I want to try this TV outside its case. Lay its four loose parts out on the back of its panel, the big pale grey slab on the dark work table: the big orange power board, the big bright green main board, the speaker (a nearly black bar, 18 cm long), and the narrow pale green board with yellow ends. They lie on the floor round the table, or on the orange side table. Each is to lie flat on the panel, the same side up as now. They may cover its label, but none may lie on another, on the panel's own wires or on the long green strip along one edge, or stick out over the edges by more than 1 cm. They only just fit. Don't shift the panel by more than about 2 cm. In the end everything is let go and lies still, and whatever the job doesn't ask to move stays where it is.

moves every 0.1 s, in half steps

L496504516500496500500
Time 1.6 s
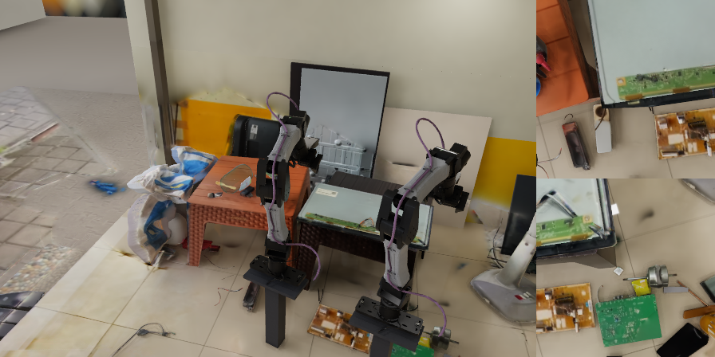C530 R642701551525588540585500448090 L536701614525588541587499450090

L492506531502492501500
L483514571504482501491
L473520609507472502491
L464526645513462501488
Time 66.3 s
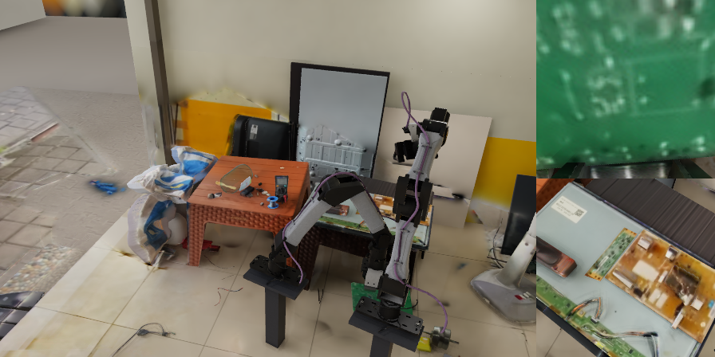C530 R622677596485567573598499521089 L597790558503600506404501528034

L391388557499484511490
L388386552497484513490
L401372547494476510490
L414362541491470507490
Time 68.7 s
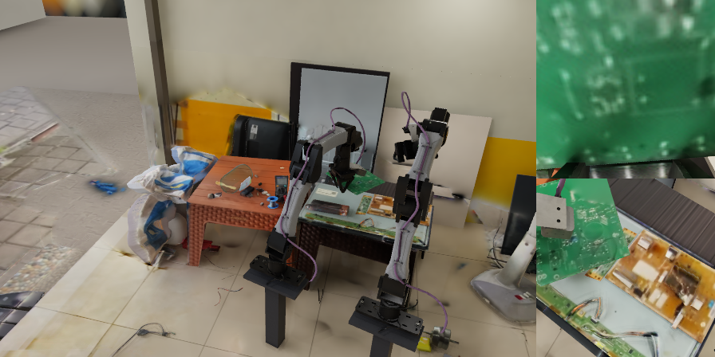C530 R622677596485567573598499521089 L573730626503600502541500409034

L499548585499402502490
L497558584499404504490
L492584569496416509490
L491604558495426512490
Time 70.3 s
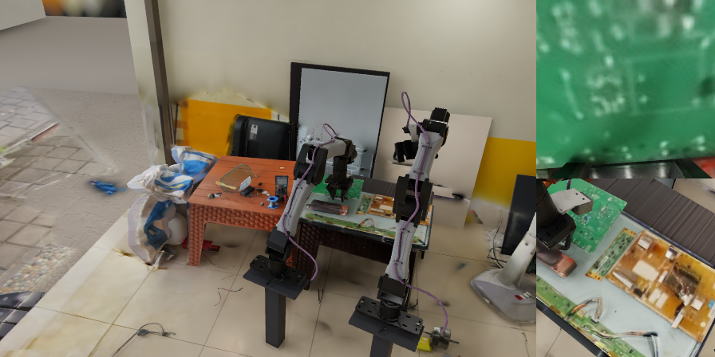C530 R622677596485567573598499521089 L574751639503600499587497451034

L488528518504500507490
L488528518504500507490
L489526513502500508490
L490524509502500508490
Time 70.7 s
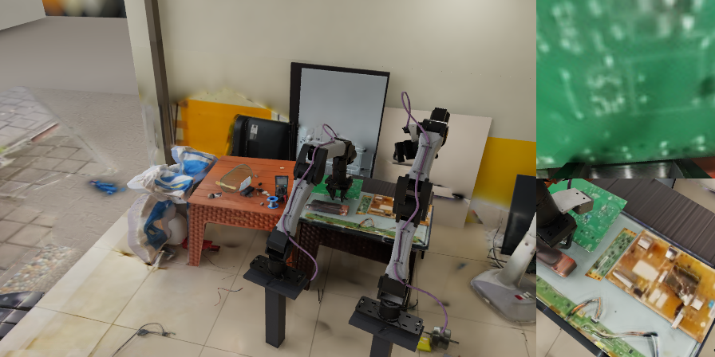C530 R622677596485567573598499521089 L574753641502600501588498452034

L491518505500500506490
L494508502
L498504501
hold
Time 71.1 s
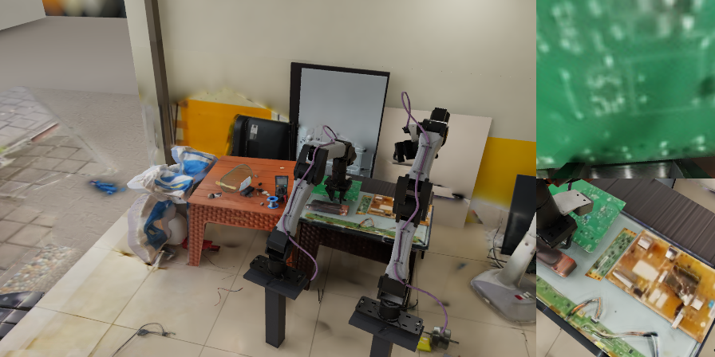C530 R622677596485567573598499521089 L573754641500600502588501452034

hold
hold
hold
hold
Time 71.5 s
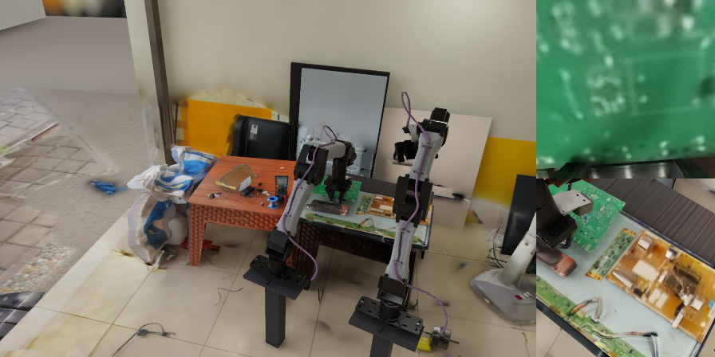C530 R622677596485567573598499521089 L572755642499600502588502452034

hold
hold
L501504496498500501514
L498508494496500501511
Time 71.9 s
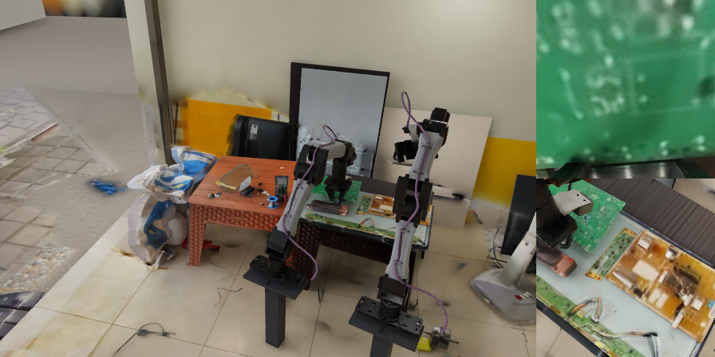C530 R622677596485567573598499521089 L572755642499600502588502452040

L500496494499500498510
L498480494503500497500
L497464490
L496450487
L496424478505502496500
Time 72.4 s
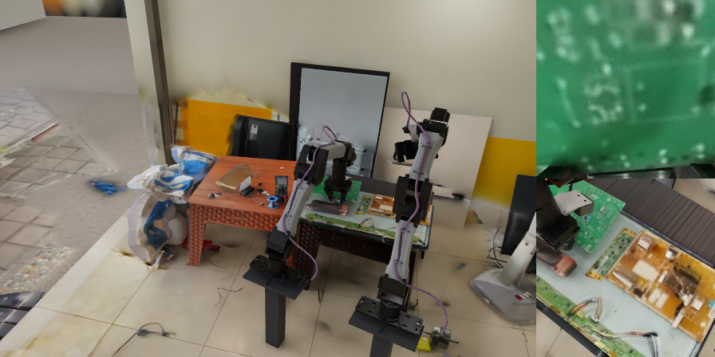C530 R622677596485567573598499521089 L573755642500600501588501452045

L498398471507502496500
L496368455512500497507
L494350443515500496507
L494348421518498499517
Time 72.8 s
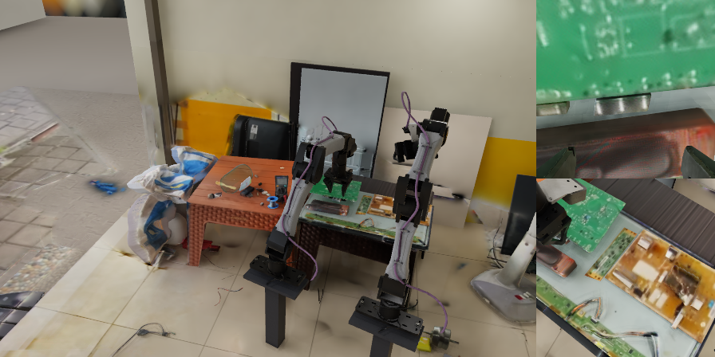C530 R622677596485567573598499521089 L572741638502600506588501452054

L498354403521496500514
L508352404534492495520
L514352411542490488514
L517348418551486482518
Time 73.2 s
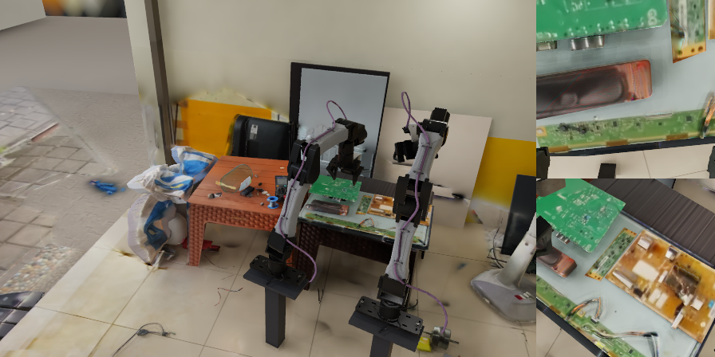C530 R622677596485567573598499521089 L577719625508597522587504451080

L515344421554486479511
L514346425559484473506
L514348430562484468500
L507356438559484465500
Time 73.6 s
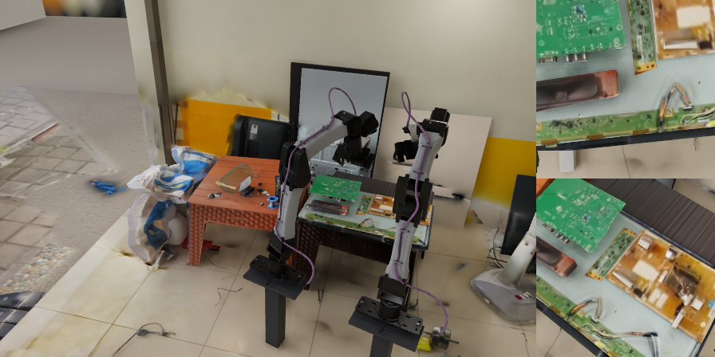C530 R622677596485567573598499521089 L582696611521586547588505453088

L503364445556484463500
L497392466545484469500
L492418479537484475500
L488448495524484483500
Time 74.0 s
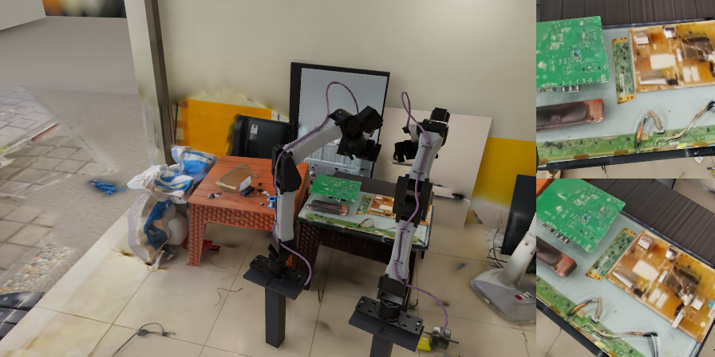C530 R622677596485567573598499521089 L585681603530572563589502455088

L487466504516486489500
L485474504512490490500
L488476501510494491500
L489478499508494492500
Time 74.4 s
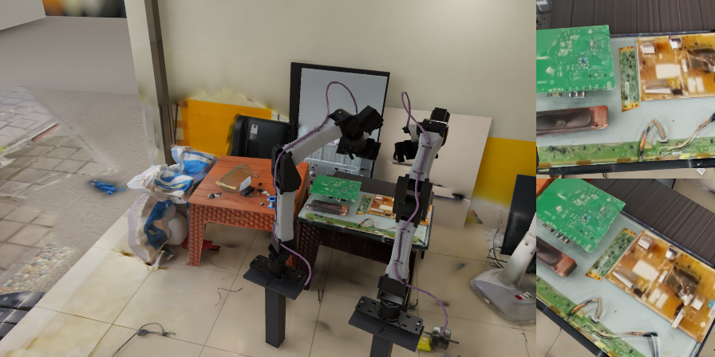C530 R622677596485567573598499521089 L584680604529570566591502458088

L489478497508496492500
L489480497507496494500
L491484498505498495500
L496492499
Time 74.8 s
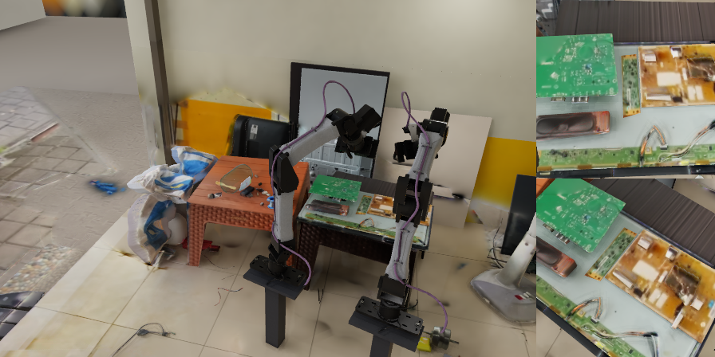C530 R622677596485567573598499521089 L582677604530567568592500460088

hold
L502504499
L502504499
L502504499
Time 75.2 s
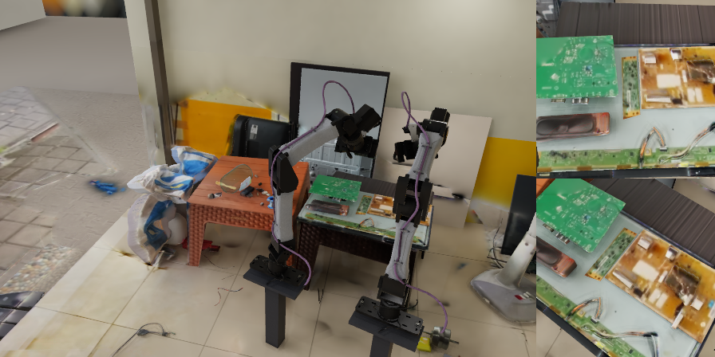C530 R622677596485567573598499521089 L582677604530566569592500460088

hold
hold
hold
hold
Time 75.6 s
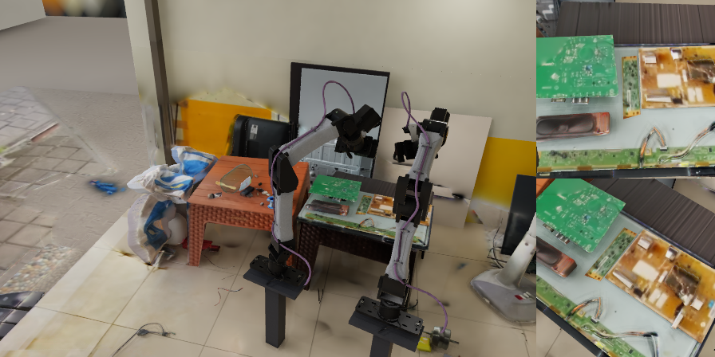C530 R622677596485567573598499521089 L582677604530566569592500460088

hold
hold
hold
hold
